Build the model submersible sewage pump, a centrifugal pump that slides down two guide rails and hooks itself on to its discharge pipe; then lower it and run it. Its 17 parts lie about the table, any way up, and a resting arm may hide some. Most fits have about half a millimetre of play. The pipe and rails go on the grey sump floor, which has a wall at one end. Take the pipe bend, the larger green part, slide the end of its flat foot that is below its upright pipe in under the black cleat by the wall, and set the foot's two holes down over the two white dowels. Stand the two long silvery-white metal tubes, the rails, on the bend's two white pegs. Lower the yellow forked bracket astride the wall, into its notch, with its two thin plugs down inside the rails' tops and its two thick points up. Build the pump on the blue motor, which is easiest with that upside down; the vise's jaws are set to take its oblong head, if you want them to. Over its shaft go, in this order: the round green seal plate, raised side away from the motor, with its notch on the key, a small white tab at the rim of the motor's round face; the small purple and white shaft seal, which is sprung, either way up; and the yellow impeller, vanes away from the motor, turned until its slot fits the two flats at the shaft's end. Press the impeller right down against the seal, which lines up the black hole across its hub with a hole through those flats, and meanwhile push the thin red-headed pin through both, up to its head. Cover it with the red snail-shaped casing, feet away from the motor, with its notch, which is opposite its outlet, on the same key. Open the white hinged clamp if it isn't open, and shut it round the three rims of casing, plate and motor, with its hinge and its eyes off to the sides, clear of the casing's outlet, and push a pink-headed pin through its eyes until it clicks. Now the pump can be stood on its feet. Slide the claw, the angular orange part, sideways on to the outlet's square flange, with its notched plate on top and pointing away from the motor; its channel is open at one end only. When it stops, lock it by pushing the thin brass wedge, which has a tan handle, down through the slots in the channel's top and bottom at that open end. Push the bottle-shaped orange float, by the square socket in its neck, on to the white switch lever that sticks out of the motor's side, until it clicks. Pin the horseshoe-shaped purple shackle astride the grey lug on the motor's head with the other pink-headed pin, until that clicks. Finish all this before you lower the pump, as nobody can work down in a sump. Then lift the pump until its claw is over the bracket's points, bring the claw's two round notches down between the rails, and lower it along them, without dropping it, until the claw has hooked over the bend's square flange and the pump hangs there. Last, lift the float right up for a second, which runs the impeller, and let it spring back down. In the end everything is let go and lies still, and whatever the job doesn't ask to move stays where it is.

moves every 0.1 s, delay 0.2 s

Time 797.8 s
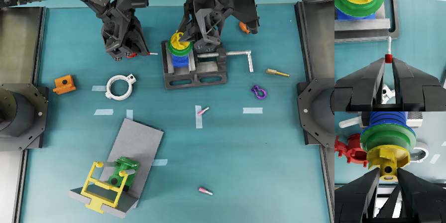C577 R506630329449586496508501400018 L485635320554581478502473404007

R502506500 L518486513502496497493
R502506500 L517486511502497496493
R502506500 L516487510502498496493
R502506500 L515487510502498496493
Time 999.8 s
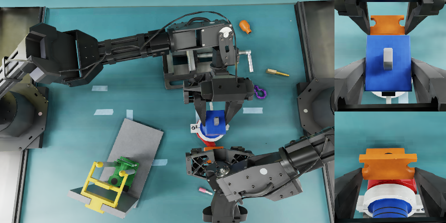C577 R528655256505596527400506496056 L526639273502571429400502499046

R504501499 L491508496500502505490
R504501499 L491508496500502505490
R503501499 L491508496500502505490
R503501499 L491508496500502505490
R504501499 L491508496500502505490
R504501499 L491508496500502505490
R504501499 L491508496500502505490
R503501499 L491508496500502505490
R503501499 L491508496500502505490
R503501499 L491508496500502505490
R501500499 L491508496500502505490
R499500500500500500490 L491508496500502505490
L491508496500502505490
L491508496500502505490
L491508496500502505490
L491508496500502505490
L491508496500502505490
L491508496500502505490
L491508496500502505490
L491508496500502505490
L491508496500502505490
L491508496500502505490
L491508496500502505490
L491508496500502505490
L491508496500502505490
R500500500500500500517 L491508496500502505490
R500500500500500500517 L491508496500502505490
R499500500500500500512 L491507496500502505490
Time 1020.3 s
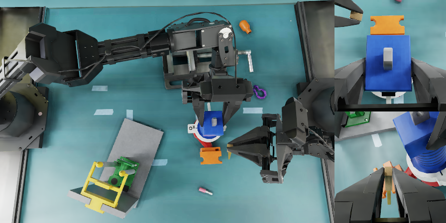C577 R533636260412547505524536590008 L524639272500571429400500500046

R498491499520488512493 L496507498
R497495500519489512493 L496506497
R496500501519490512493 L496507497
R498508501512494508493 L496507498
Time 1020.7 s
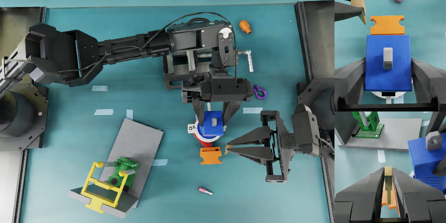C577 R532631259405531500505515599007 L524639272500571429400500500046

R500512501506497504493 L496507498
R501514500503498501493 L496507498
R502514501 L496507498
R502513502 L496507497
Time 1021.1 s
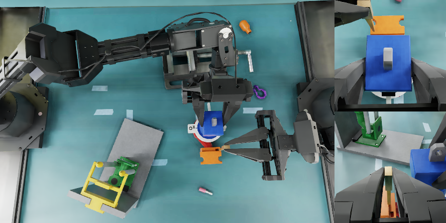C577 R530632259403523497498503600007 L524639272500571429400500500046

R502513502 L496507498
R502511502 L496507498
R502509502 L496507498
R503507502 L496507498
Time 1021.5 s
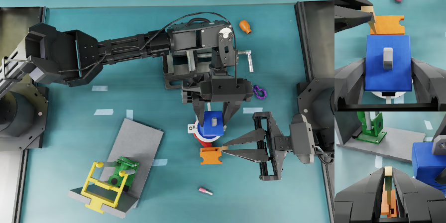C577 R530635259403522497497502600008 L524639272500571429400500500046

R503506503 L496507498
R503505503 L496507498
R503504502 L496507498
R503504502 L496507498
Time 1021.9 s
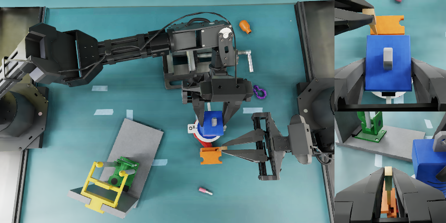C577 R530636259403522497497502600008 L524639272500571429400500500046

R503504502 L496507498
R502504502 L496507498
R502502501 L496507498
L496507497
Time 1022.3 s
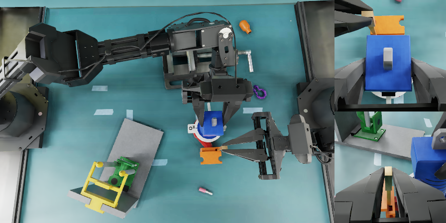C577 R530637259403523497497502600008 L524639272500571429400500500046

L496507498
L496507498
L496507498
L496507498
R500503499501499502493 L496507498
R500506499502498503493 L496507498
R500505499502498503493 L496507498
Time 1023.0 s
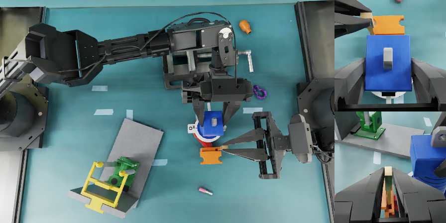C577 R531638259403523497497501600008 L524639272500571429400500500046

R500502499 L496507497
L496507498
L496507498
L496507498
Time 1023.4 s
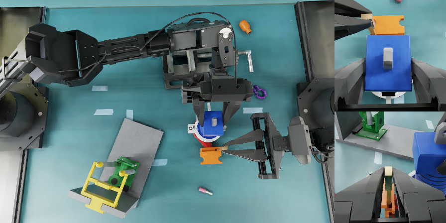C577 R531639259402520495495499600008 L524639272500571429400500500046

L496507498
L496507498
L496507498
L496507498
L496507497
L496507498
L496507498
L496507498
L496507498
R500502500 L496507498
R499503500 L496507497
R499504500 L496507498
R499504500 L496507498
R499502500 L496507498
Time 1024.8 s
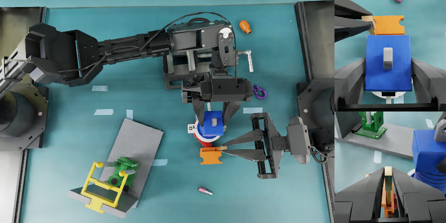C577 R531640259402520495495499600008 L524639272500571429400500500046

L496507498
L496507498
L496507498
L496507497
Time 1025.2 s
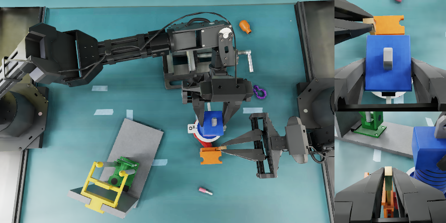C577 R531641259402520495495499600008 L524639272500571429400500500046

L496507498
L496507498
L496507498
L496507498
L496507498
L496507498
L496507498
L496507498
R500503499 L496507498
R499505499 L496507498
R499507499 L496507498
R499507499 L496507498
R499507499 L496507498
R499507499 L496507498
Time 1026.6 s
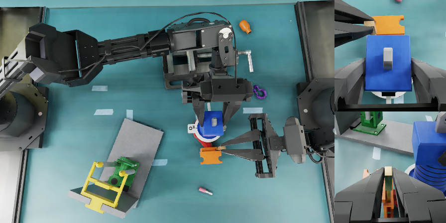C577 R531643259402520495495499600008 L524639272500570429400500500046

R499507499 L496507498
R499508499 L496507498
R499507498499499501493 L496507498
R499507499 L496507498
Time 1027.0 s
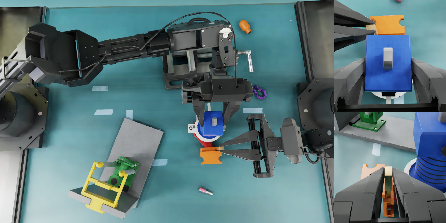C577 R530646259402520495495499600008 L524639272500570429400500500046

R499507499 L496507498
R499507499 L496507498
R499507499 L496507498
R499509499 L497507497
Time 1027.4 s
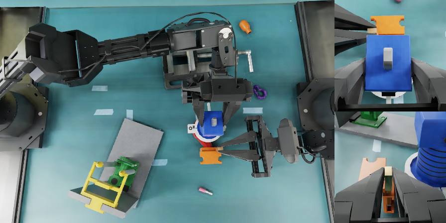C577 R530649259402520495495500600008 L524639272500570429400499500046

R500507499 L497507497
R500505499 L497507497
R500503499 L497507497
R500503500 L497507497
